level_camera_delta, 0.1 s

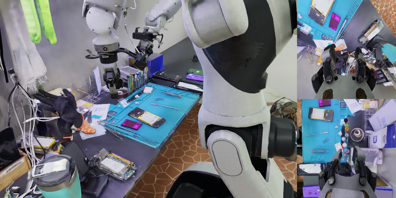R -45 394 1089, -33 74 -58, -87 0 50, 33. L -117 355 679, 9 100 0, 9 -1 -100, 55. Camera 549, 0 49 87, 100 0 0

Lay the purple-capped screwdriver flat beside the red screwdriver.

R500509500500500500501 L500500500500500500501
